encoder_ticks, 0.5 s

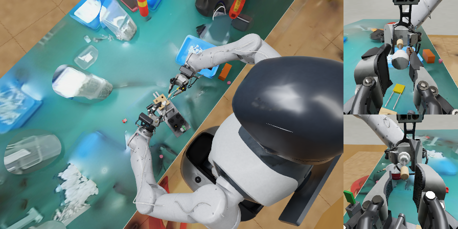R joints -17 -57 -24 -58 -57 -43 -76, 402 -38 249, -10 97 20, 99 10 0, 27. L joints 45 -57 -18 -62 71 -42 64, 395 39 245, 9 -96 27, -100 -9 1, 21. Camera 215 203 1179, 12 -16 -98, -77 -63 1
1852,1399,1779,1392,1396,1561,1179,27,2560,1402,1847,1342,2850,1571,2780,21

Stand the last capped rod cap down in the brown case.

1851,1386,1780,1396,1403,1562,1188,0,2560,1402,1847,1342,2850,1571,2780,10
